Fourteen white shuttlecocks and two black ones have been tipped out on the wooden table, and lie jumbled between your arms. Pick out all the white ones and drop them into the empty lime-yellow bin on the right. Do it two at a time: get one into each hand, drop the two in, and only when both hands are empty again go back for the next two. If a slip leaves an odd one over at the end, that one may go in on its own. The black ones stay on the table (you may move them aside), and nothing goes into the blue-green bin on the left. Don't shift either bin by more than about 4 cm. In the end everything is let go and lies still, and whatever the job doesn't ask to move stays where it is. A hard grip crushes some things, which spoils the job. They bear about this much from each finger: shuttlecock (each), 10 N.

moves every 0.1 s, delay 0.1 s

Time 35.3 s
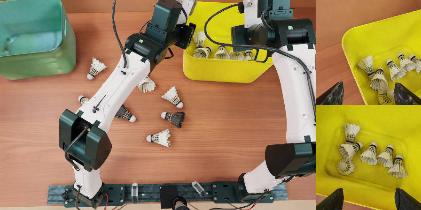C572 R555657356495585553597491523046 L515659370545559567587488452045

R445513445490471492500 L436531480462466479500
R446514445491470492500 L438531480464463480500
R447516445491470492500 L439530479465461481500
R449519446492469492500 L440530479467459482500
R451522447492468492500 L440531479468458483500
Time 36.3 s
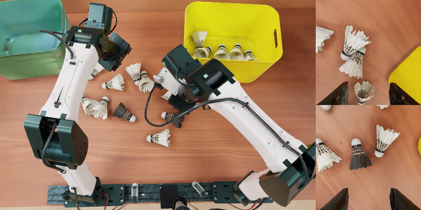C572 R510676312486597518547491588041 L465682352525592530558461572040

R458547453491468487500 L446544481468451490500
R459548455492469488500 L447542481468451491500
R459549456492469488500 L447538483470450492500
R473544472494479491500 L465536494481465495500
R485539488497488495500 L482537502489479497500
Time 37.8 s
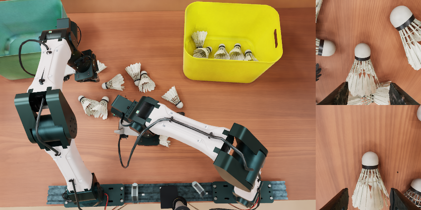C572 R489706292501600501501499600041 L440704345525597504487500599040

R501501499 L499504498
hold
hold
hold
R500511500 L502511500
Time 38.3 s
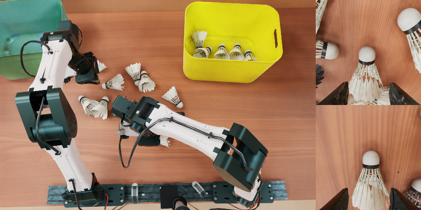C572 R489706291502600501499499600041 L441706344525597502487501599040

R499522500 L505522500
R500534500 L509535497
R501541500499501498500 L513542496
R502538500499501498495 L514539495497501500495
R501533500499501498495 L512533495497501500495
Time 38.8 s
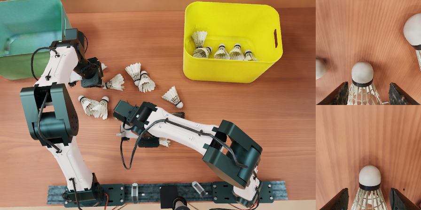C572 R489717292501600501499499600040 L442718345525597504487500599038

R501521500499501499495 L508521497499501500495
R500513500499501500495 L506512498500501501495
R500505500500501500495 L505505498500500501495
R499502500500501501495 L505504497499500500495
R500502500500501501495 L505504496498501500495
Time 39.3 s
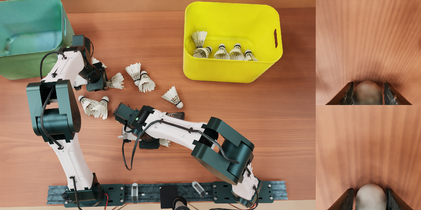C572 R489725292503600501499499600030 L444724345525597503487500599029

R500502499499501500495 L505504495498501500495
R500502498499501500495 L505504495498501500495
R500502498499501500495 L505504495498501500495
R500502498 L504503495
R500502498 L503503495
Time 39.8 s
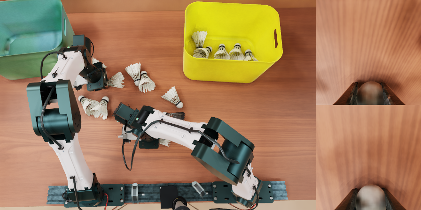C572 R489725292502600501499499600022 L444725345525597504487499599021

R500499498 L503500495
R500496498 L503497495
R501479499 L503480497
R501462501499502501500 L502464497
R499441509501503503500 L505443505502501501500
R493423520504505508500 L506422521509502501500
R493425525506506510500 L508421528513503501500
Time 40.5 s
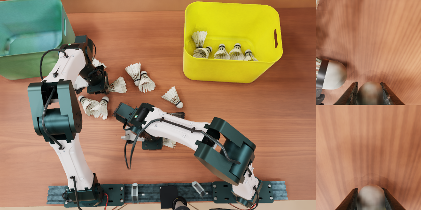C572 R494718290511599496501504600022 L447719338526596491489513599021

R495437523506506510500 L508428527514503501500
R496459515504504507500 L504449521513501501500
R495473510504502506500 L500464517511500501500
R493479507504501506500 L497471513509499501500
R493479506503501505500 L497472513509499501500
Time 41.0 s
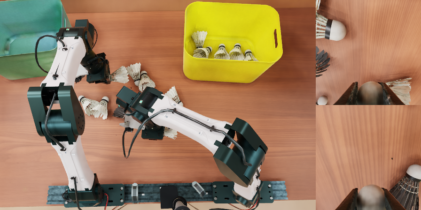C572 R494704295507600498506502600022 L450706343526596493492509599021

R494479506503501505500 L497473513509499501500
R493480506504501506500 L497473513509500501500
R495484505503501505500 L497476510508500500500
R497488503502501503500 L497482506506500500500
R498493502 L498491503503500500500
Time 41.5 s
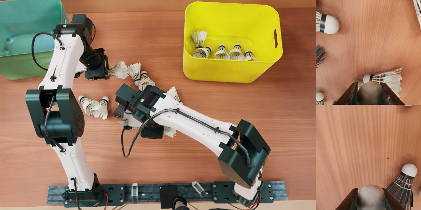C572 R493700296503600500506500600022 L450701345525597499492503600021

L498498501
L498502500
L499502500
L499502500
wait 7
R505493506501503502500 L506494503504504501500
R510486511502506503500 L511487505508508501500
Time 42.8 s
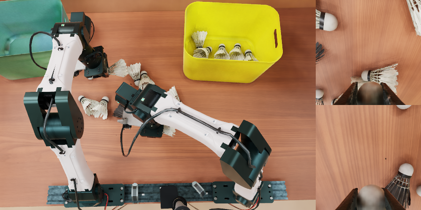C572 R492699297502600500507500600022 L450699346525597501492501600021

R522469523505513507500 L523470512518517502500
R530457532507518509500 L537452518527526504500
R537451540509522510500 L546441520533531505500
R538452543510524511500 L548440521534532506500
R540458544510524510500 L548444522534531507500
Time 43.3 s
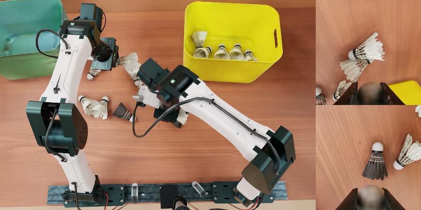C572 R504683309492599510529493595022 L462686353526594522518473595021

R541461544509525509500 L548448523534530508500
R542465545509525508500 L551450523535529509500
R543467546510525508500 L553451524535528510500
R545470548510524507500 L555452524536526511500
R546472550511524507500 L557454525537525511500
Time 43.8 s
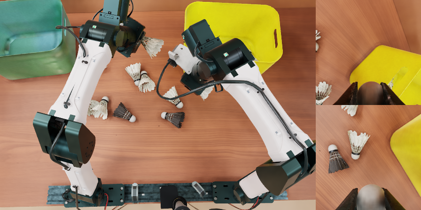C572 R523666329485595529563486577022 L484668366534578552553438558021

R546476553512524507500 L558460525538522511500
R547482555511523506500 L560467527537520512500
R548491556510522506500 L563480528536517513500
R549499559510522505500 L566495531534515514500
R550507560509521505500 L568508533534512514500
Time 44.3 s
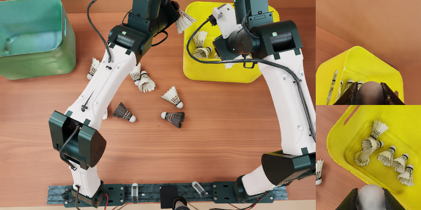C572 R544652351489584553586481548022 L511647379547543577568426500021

R551510560509520505500 L569512534534510514500
R539513546505515503500 L552515526526506513500
R525515532502510502500 L535515518519503511500
R511514520500505501540 L517510511511500507540
R505512515500502500540 L509503508507499504540
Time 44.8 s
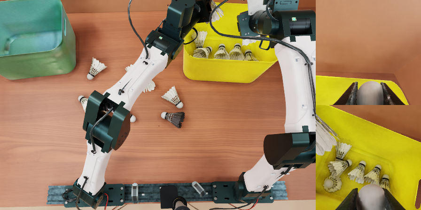C572 R561651369497576565595482525031 L534649390554519582573442465031

R504513511499502500539 L506503505503499503538
R502514510498501500520 L506506503502500502520
R501515509497501500509 L507510502501500502509
R501515509 L507513502
R501515508 L507513502
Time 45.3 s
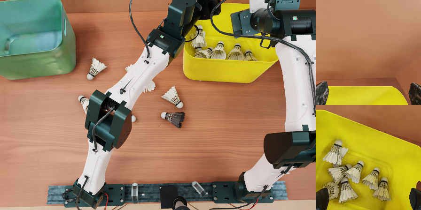C572 R562650371498575566596482524080 L534646392553515584575445463080

R501514506 L506512501
R502508504 L503506501
R501502502
hold
hold
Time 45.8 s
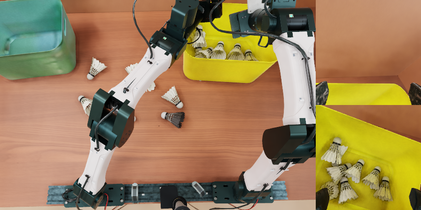C572 R562654372498577564596483524080 L536650392553517583576446463080

hold
R495501496499499499500 L489503496497499501500
R490502491498498499500 L479506491494498502500
R477504478494495499500 L455517478486496506500
R466507465489492499500 L435518465481495508500
R458507456487490498480 L419507461482493507480
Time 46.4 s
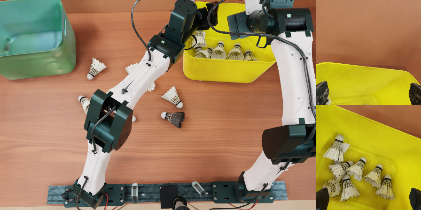C572 R559656370497580560595484527080 L531660387550531581580448470080

R458501455489489498480 L415500461483492505480
R460498454490489498470 L419507458481492505470
R461499454490489498479 L424518456479492505479
R462503455490489498490 L426524456478492504491
R463506456490489497500 L426525456477491503500
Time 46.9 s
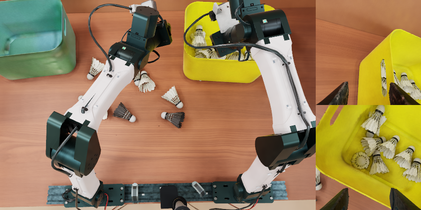C572 R541660353491590542589489544040 L497668371533560573589455496040

R465512456490489496500 L426524456477489502500
R466518455489488496500 L428523456478488502500
R470525457488489495500 L429523455478487500500
R473530458488489494500 L429525455478485500500
R478536462488491494500 L430526455478484498500
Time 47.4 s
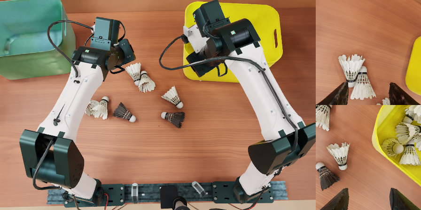C572 R526668339489596526580492560040 L465680354516584552590466527040

R481542465487491493500 L431526454477483498500
R486547473488494493500 L432526454477481496500
R489553478487495492500 L434527455478480495500
R494561482486497491500 L435531455477479493500
R498564484485498490500 L436536454475478492500
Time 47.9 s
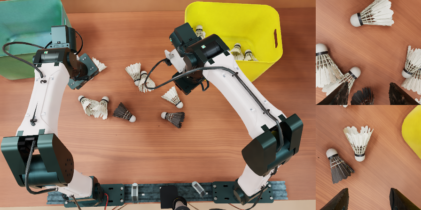C572 R518685329495599512574496568040 L435689338506596526577479560040

R499555488489499493500 L460539469482485493500
R499547492493499495500 L484536487491493495500
R500534492495499496500 L501527495497498496500
R501526491495498496500 L505525491495499496500
R502518490496498497500 L506518489495499496500
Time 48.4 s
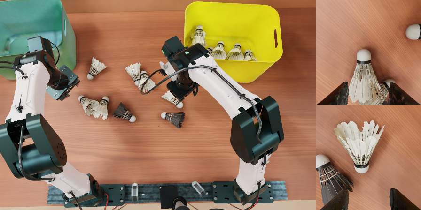C572 R516703330500600503573498568040 L420701331506599512566487574040

R503513489497498497500 L506513489496499496500
R503509488497498497500 L506509488496499496500
R503508489497498497500 L506509488496499496500
R503507489497498497500 L506509488496499496500
R503507489497498497500 L506509488496499496500
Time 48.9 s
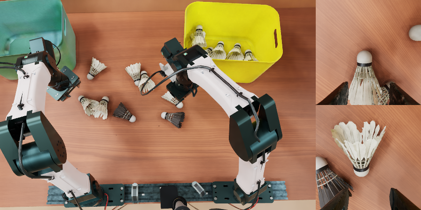C572 R516705329500600502573498568040 L420703331507599510565488575040

R502505492498498498500 L505506491497499497500
R502503495 L503503494
R501501497 L502501497
L501500498
hold
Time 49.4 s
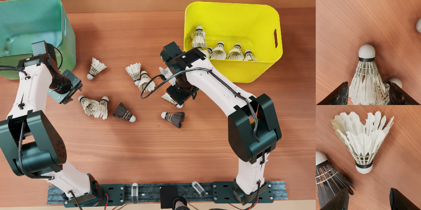C572 R517707327503600500573498569040 L421705329510599508565488575040

hold
hold
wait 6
R499508500 L500510501
R499518500 L500521502
R498530498499501500500 L501534502
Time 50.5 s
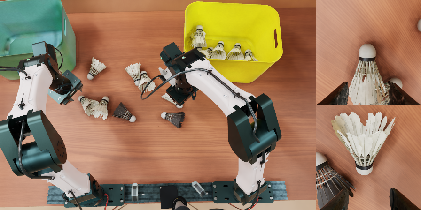C572 R517708327502600500572498569040 L421706329510599508565487575040

R498537497498502500500 L502543502500500500500
R498539496497503499495 L503543500499500500495
R499539494496503499495 L503537499498500499495
R499530494496503499495 L503525500498501500495
R500521495497503499495 L503517501499501500495
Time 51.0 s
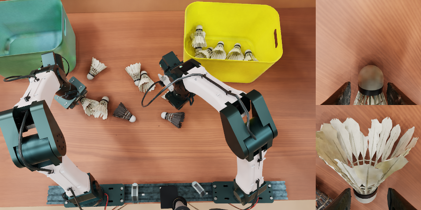C572 R516720327501600502572498569035 L421721329510599509564487576034

R499514497497503499495 L503510502500501500495
R500511497497503499495 L503506502500501500495
R500510498497503499495 L503505501500501500495
R500509498498503500495 L503505501500501500495
R500509498498503500495 L503505501500501500495
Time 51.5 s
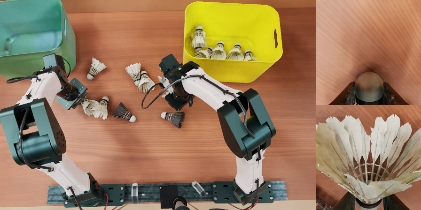C572 R516722326501600502572498569026 L421723329510599509564487576025

R500509498497502500495 L502504502500501500495
R500508497497502499500 L502504501
R500507498 L501503500
R499502498 L501499500
R499497499 L501496500
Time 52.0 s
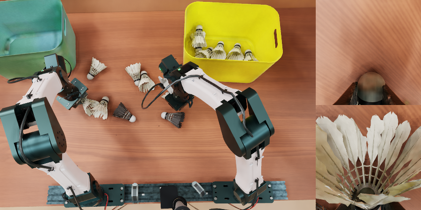C572 R516723326503600501574497568021 L422723330510599509565487575021

R497479499 L499479499
R496462499 L497463498499499500500
R490442501502498503500 L490441502502497501500
R483426504506496505500 L482423512508495502500
R480428504508495506500 L478423516512494504500
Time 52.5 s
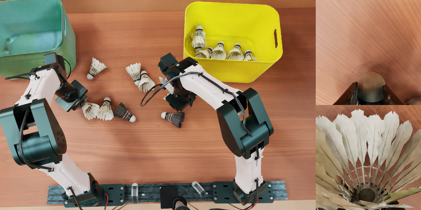C572 R518717322508599492574500568021 L423717324513599499564493576021

R480434505510495508500 L476434513512494504500
R486454505509497507500 L482457508509495503500
R492469504507498505500 L487472506507497502500
R495476504506499504500 L491478506506498502500
R496477505506499504500 L492478506506498502500
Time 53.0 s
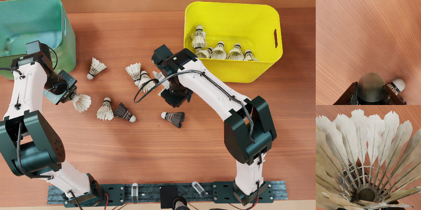C572 R513704322506600495571499571021 L419704326511599504561490578021

R496477506506499505500 L492478507506498502500
R496477506506499505500 L492478507506498502500
R496479505505499504500 L493481506506499502500
R497485503503499503500 L496487503504499502500
R499495501 L498494501
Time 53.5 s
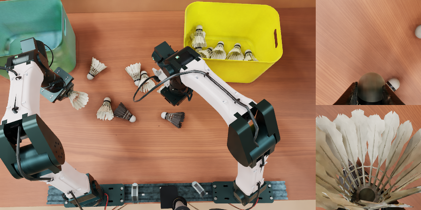C572 R512699323503600500571498571021 L417699328510599509560487579021

hold
hold
hold
hold
hold
hold
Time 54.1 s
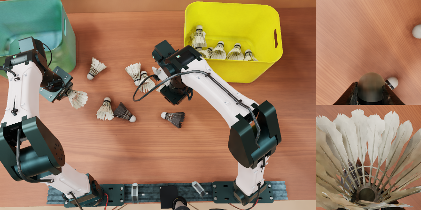C572 R512698323501600500570499571021 L417698328509599509560487579021

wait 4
R503494501501501500500 L508495503502504500500
R505487502502502501500 L516488506505507501500
R509469506505504503500 L535472513512515504500
R513452511509507505500 L552456520518522506500
R517440518512509507500 L563448524523526506500
R519438520513510508500 L564449524523527505500
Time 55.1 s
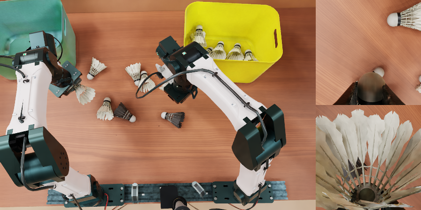C572 R515690323500600502572499569021 L428689332508598520571481568021

R523444522512512507500 L565453525523526505500
R526449522511513506500 L567456525522526504500
R531454524511515505500 L569458525523525504500
R534457525511516505500 L568459525523524503500
R539462526511518505500 L569461524523523503500
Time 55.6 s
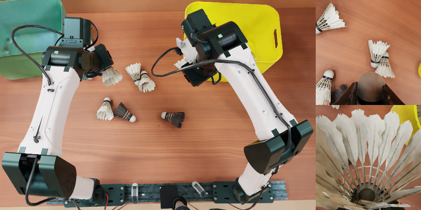C572 R526669331494599515582496558021 L456672345516588546589468532021

R543467527511519504500 L570462524523522502500
R546473527511519504500 L573467525523520501500
R547478528511519503500 L574475526522519501500
R548483529511519503500 L575485527520517501500
R548486531512519502500 L576492527519516501500
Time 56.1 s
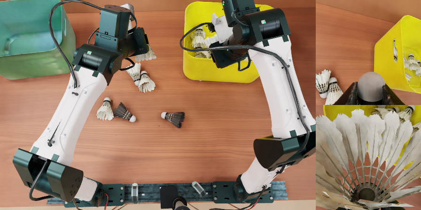C572 R544660343494596529593495537021 L487654357534566568592461493021

R549490530511519502500 L577494527519515501500
R549494529511518501500 L578494527519514500500
R550499528510517501500 L579497527520512499500
R550506527508517501500 L580500528520511498500
R550513525506517501500 L581506527519509498500
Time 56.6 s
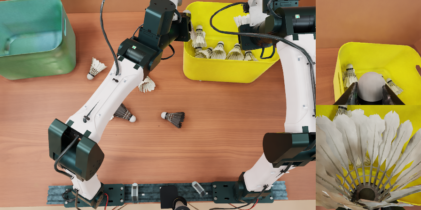C572 R564657356499589545599494514021 L520646371551540576585462463021

R550517526505516501500 L581510527519508498500
R538519519502513501500 L562513520515506500500
R527522514500510501500 L542514513511504501500
R514521508498506501540 L522509507506502502540
R509518506497505501540 L513503504504500502540
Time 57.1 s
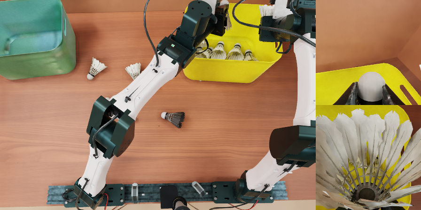C572 R579657364506584554600493499031 L545648380560521577578466448031

R507516504497504501539 L510503501503500502538
R507515505497504501520 L509508500502500503519
R506515504497504501510 L509514500501501503509
R506515504497504500500 L509514500501501503500
R506514504497503500500 L509515500500501503500
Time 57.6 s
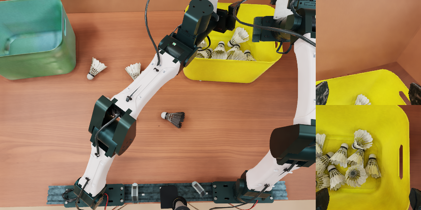C572 R580658364506584554600494498080 L546645381560518578578467447079

R505514504497503501500 L508513499500501503500
R505513503497503501500 L505507499
R504508502498503500500
R502503501 L500498501
hold
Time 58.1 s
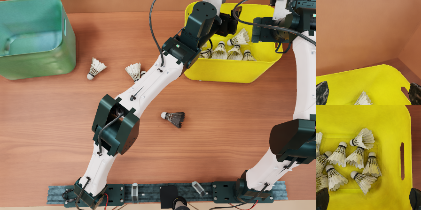C572 R581661365507585551600494496080 L548649381560520577579470446079

hold
hold
hold
R488498500503497501500 L489503497497499503500
R477495500506495501500 L478506493495498506500
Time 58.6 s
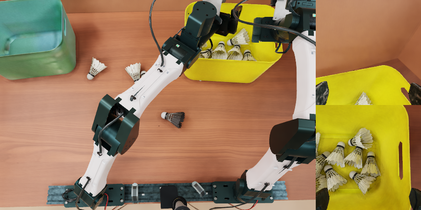C572 R581662366508585552600494495080 L548649381560519577579470446079

R452489493508492504500 L453511480489496513500
R428474487511489506500 L431508466485495517500
R415465483512487508480 L413495462485493517480
R414465483511488509480 L408487463487493516480
R416475483507488510470 L411496462486493517470
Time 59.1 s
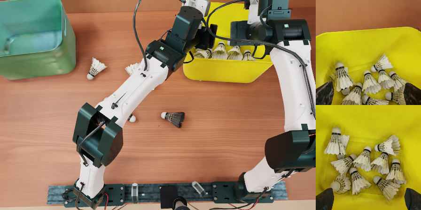C572 R559660365498581559600498507066 L529659370549550571587477456065

R416484483503488510479 L416512461483494518480
R416490483499489510490 L419524461480494517491
R416493484497489510500 L419527461480493516500
R417501488494490508500 L420528460479492515500
R418510489492491507500 L421529459479492514500
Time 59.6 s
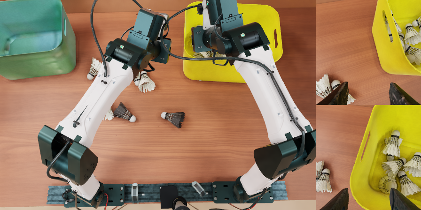C572 R524659359480580557597507524040 L495667354527579555595489470040

R424524489489493505500 L423533460478491512500
R429533489487495504500 L424537460477491511500
R443546491485498501500 L427542460475490510500
R453555492484501500500 L430545459474490508500
R469563493482504497500 L435551460473490506500
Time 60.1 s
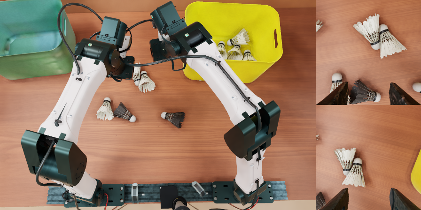C572 R496677355477589539595512530040 L464682340507596526599497487040

R479566495481507495500 L437560460471489505500
R485553500487506497500 L460558471478493503500
R485539504494503501500 L480550481485497502500
R486519505499501503500 L494534489493500501500
R488510502500499503500 L498525489495500500500
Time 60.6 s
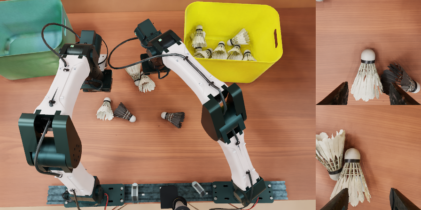C572 R491704355487597522597509521040 L446701332500600502600500498040

R491507498 L498517487495500500500
R493506496 L497512486494499500500
R493503495 L497510486495499500500
R493501495 L498509487495499500500
R493501495 L498508487495499500500
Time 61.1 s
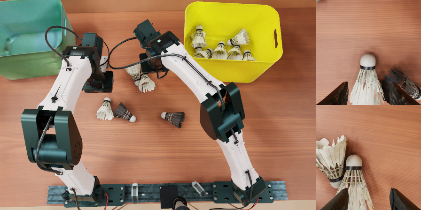C572 R490705356486596523597509521040 L446704332500600501600500498040

R494501495 L498508487495499500500
R494501496 L498507488496499500500
R496501497 L499504492
R498501498 L500501495
hold
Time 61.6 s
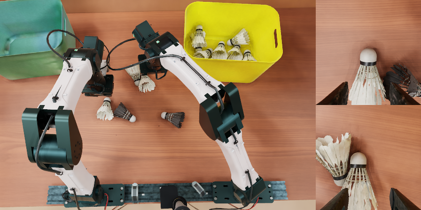C572 R488706355484596522597511522040 L446706329500600497600500498040

hold
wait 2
R497510502 L500509500
R494520504 L500520500
R491534504499498499500 L500533500
R490545502498497498500 L499540499
